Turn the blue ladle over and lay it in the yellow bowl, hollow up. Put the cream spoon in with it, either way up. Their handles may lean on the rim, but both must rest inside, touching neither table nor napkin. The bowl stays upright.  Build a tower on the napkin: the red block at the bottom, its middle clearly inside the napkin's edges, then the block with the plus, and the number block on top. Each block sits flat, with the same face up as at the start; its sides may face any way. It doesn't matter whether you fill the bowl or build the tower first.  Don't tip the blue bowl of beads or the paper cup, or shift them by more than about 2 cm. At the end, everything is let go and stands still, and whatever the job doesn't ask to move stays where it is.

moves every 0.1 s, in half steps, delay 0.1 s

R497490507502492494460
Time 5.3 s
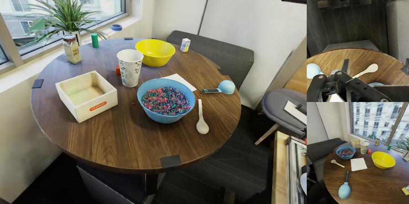C543 R583539321500600494444495417088e693488281

R495482513504484489460
R486486531507470481461
R476488546510462474470
R465504564508456469480
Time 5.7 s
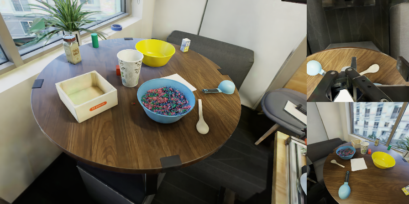C543 R582539325506600498454501411053e688485284

R457518573507456466488
R462518560504466472500
R461524562502468473500
R460526564501468475500
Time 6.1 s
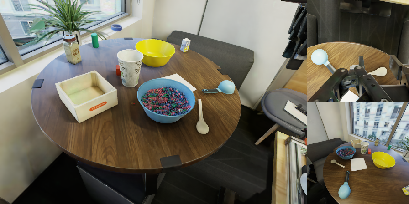C543 R577544334520598503471509405046e676480290

R461526567501468475500
R457532571500468477500
R456538575499470476500
R453542578499470476500
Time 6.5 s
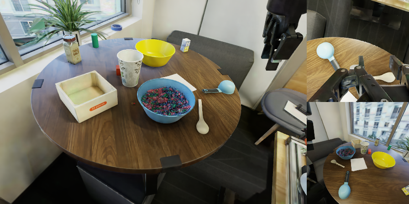C543 R574550342529595507484512402046e666477296

R459530561500476483500
R457534563500476483500
R456536564498476482500
R455542573499472480500
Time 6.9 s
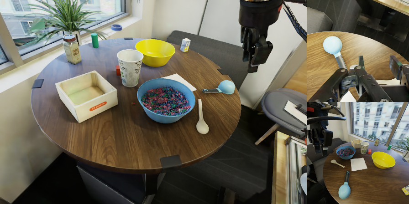C543 R570557351538592510497512401046e654476302

R460534560498478484500
R459540561498478482500
R458544563496476481500
R457548567495474479500
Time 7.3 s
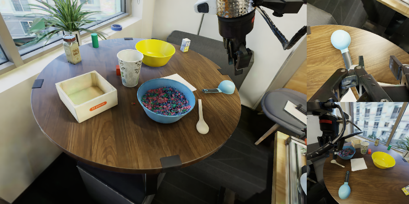C543 R565565359546588514511511401046e642478308

R457552567494472476500
R459550561494474476500
R464544555495476479500
R470532544496480481500
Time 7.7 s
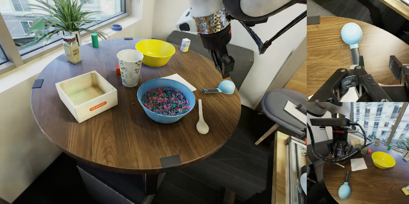C543 R562573366553583518522507403046e633481313

R476522536496482483500
R481514527497486486500
R486508520496488488500
R490506515498490489500
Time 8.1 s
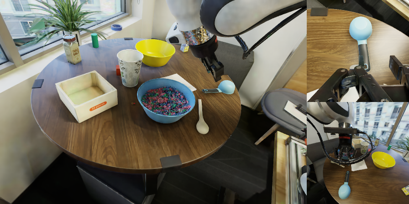C543 R559579370557580520530503405046e626484316

R491504513498490489500
R491504513498490489500
R489504513498490489500
R489500511499492491500
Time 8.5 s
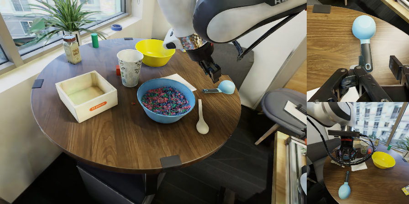C543 R559581371559578521533500406046e624485317

R491496507500494494500
R492490505500496494500
R492486503
R494486504
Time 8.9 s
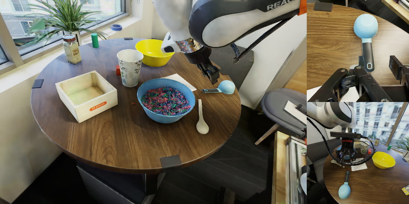C543 R559582372560577521534500406046e622486318

R494486504
R494490504
R495494502
R497498503
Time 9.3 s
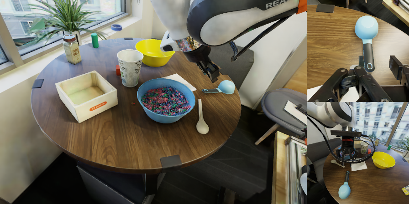C543 R558580372561576522535499406046e622486318

hold
hold
hold
hold
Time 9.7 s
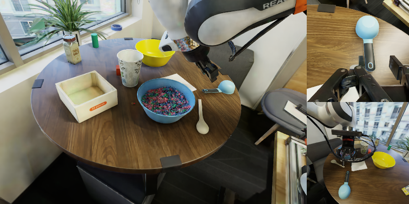C543 R558580372561576522535499406046e621487319

hold
R507518503
R513536505
R521560508
R526580510
R526584510
R527580508
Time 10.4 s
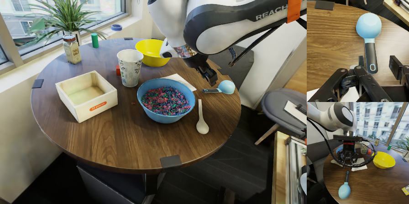C543 R560588374562575522536497407046e619488320

R522564504502500505500
R518552503504502506500
R513534501503502508500
R509522499503502508500
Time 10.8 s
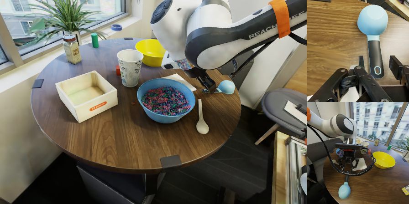C543 R562596375562575522536497407046e618489321

R507514498503502508500
R507510498504502506500
R507510498504504506500
R508510497504504506500
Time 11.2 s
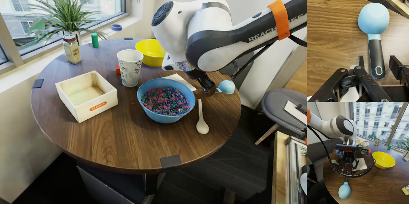C543 R562597375562575522536497407046e618489321

R508506497502502505460
R506502496502502505460
R504496495501500503460
R504496495499500502467
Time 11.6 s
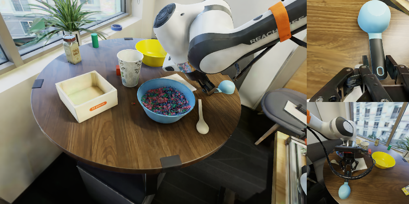C543 R563598375561576522535500406024e619488321

R501498496500500500476
R499498497500500500478
R498500499500500500478
R497500501500500500478
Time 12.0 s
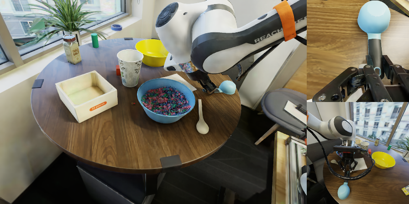C543 R563597374560577523535500406023e621487320

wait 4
R486476497
R474450494504500501490
R463430496515504512490
R458414499527506519490
R460412504536508524490
R461418506540508528490
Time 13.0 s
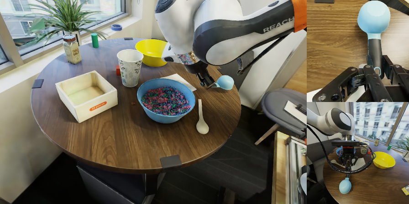C543 R556586375553579531532516406023e624485317

R461426513541510533490
R466436517539510537490
R468440522537510538490
R469440525536508540490
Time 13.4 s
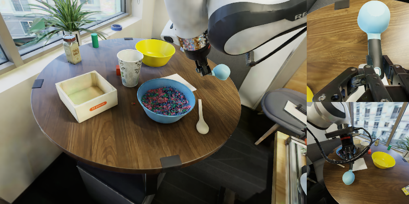C543 R550577378541580543523537410023e630482314

R468440528536508540490
R467440530534508541490
R466442534531508542490
R465444536530508544490
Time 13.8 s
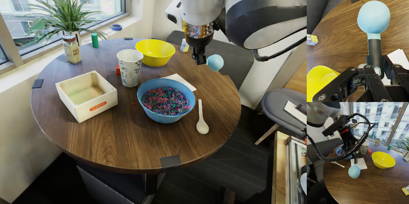C543 R544567383526578556510556418023e636480311

R465448542528510545490
R468450545527510547490
R466454549524508548490
R467456552523506547490
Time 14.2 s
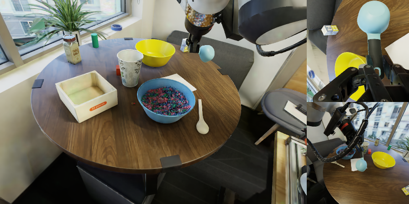C543 R536557390507573568488569428023e641478309

R468460550520506548490
R470462551520506548490
R470468551517506550490
R470472551515504549490
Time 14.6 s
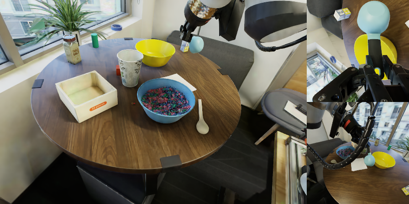C543 R530551398491565576468570436023e643478309

R470476551513504550490
R471480549512502552490
R471484547510502551490
R471490547510500553490
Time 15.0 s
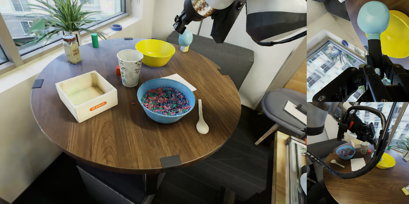C543 R525547405475554580449563441023e644478310

R472498545508500552490
R471504547506498552490
R472514545502498550490
R471518542501496548490
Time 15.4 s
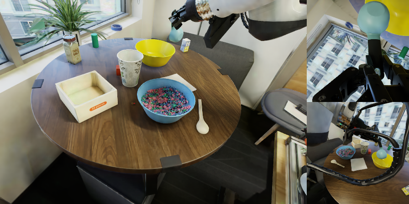C543 R522546409460542581435549443023e643478312

R469520542501494548490
R467520541502494546490
R466522538500494545490
R467526536498492544490
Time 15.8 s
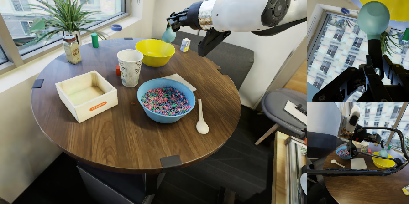C543 R521549412450532580427535441023e641479315

R469526531498494533490
R474524529499496525490
R477520526502498518490
R478516524503498514490
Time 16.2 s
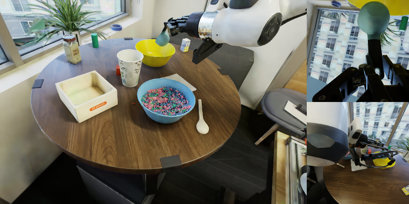C543 R519554414443526578425523438023e639480317

R479514520504498512490
R480514518504498512490
R481516516504498512490
R483512515503500508490
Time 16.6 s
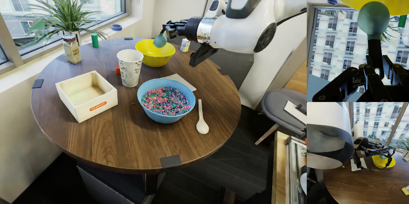C543 R518556415440523577425518436023e637480318

R486508514504500506490
R489502513
R489498511
R489498511
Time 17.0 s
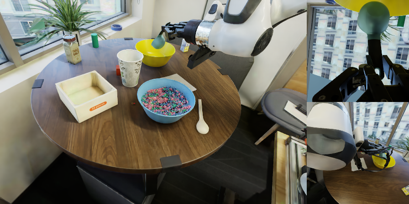C543 R518557415440522577425516436023e636481319

R491498512
R492500510
R491502507
R492500503
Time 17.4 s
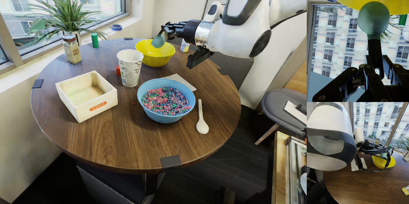C543 R517557416440520577424517437023e635481319

R493498502
R495496502
R496496500
hold
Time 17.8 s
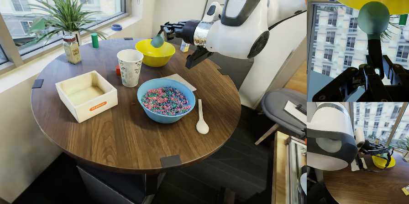C543 R517557417440519577424517437023e635481319

hold
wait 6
R502520501501502498490
R503540499503502497490
R503554499
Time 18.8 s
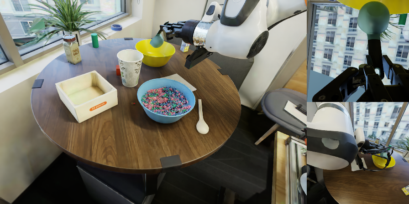C543 R516558417440520577425517437023e634482320

R504558500
R505552498
R507536498
R508526497
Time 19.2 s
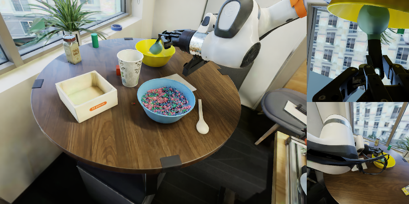C543 R516567417440521578425519437023e630483322

R508518497
R508516495
R508516495
R507518494
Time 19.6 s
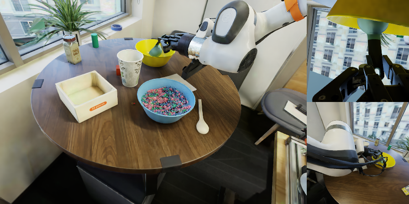C543 R516570417440521578425519437023e629484323

R507518494
R507516494
R507510494
R508504495
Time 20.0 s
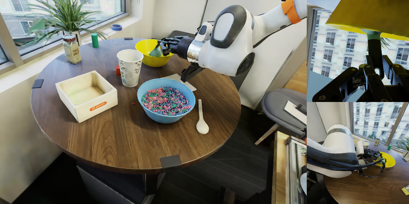C543 R516573417441521578425519437023e628485323

R508500495
R509498493
R509498493504502501528
R509498493504502501528
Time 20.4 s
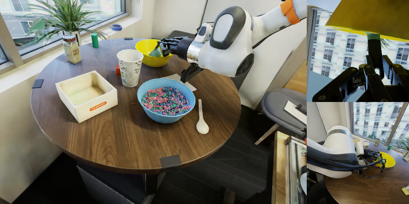C543 R516573417441520578424519437023e628485324

R509498493504502501528
R508498495502500501521
R508496497500500500512
R505494498
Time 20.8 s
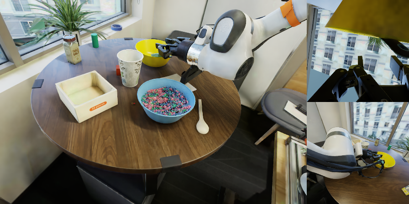C543 R516573417441519578424520438051e628485323

R504492500
R504494500
R504498501
R502500501
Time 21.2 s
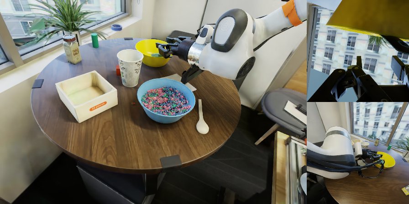C543 R517572416441519578424520438051e628484323

hold
hold
hold
hold
hold
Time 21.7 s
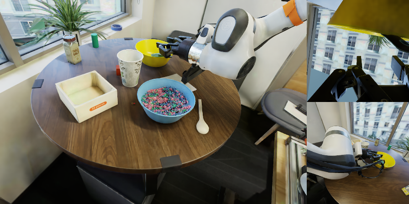C543 R517572417441519578424520438051e629484323

hold
hold
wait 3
R497474501
R497448501
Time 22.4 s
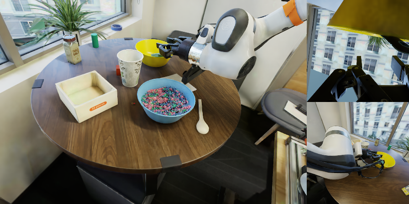C543 R517572416440519578424519438051e630484322

R484408496
R476378491
R465390484487502499536
R459414480474502501536
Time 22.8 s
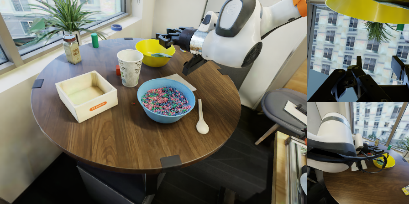C543 R514556414440521577424516436058e633482320

R460450482461502500534
R462476487454502502525
R465494495457504501516
R467502502460504499508
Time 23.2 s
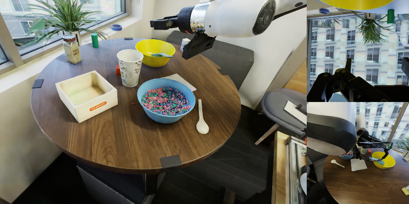C543 R510550410440535572424502435088e635481319

R468510505464504499500
R467514507467504498500
R469518507471504497500
R471518508473504498500
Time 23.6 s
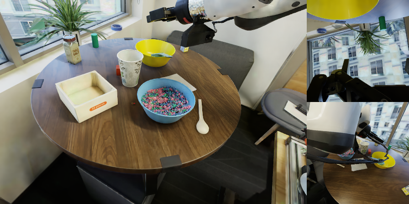C543 R506549408441549564423488438088e634482321

R471520508474504496500
R476522508474506496500
R479526505474506494500
R483532500474506494500
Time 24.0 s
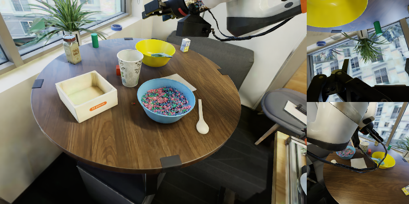C543 R502548408441556559422479442088e633482322

R486536497472506494500
R489540496469508490500
R487544495466510489500
R486548492462512487500
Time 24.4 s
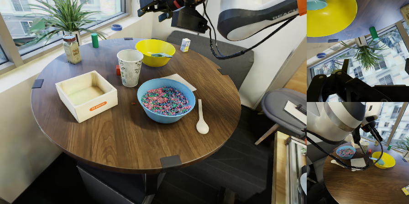C543 R500549407443564552420471448088e632483322

R481552488456514485500
R475552488452516486500
R468554488448516484500
R464558488446516484500
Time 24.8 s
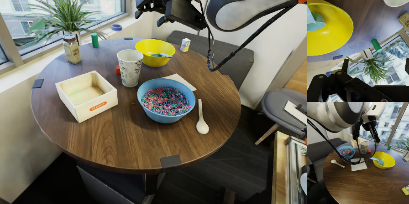C543 R498552405449574543415465460088e630484324

R462562487444516483500
R460564487444518483500
R458568486445518481500
R459570484445520481500
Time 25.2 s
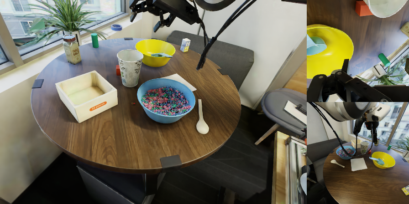C543 R495558403458587526409463479088e624489329

R459572484443522480500
R460574480443524480500
R461576479444524478500
R462576477447524477500
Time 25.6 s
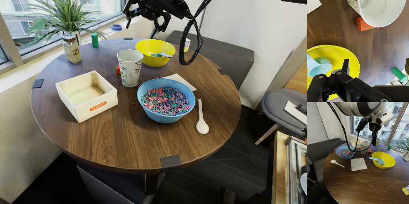C543 R492565402468594510405469498088e617496336

R463576475449524476500
R464572476453522478500
R469560480462516481500
R473554481469512486500
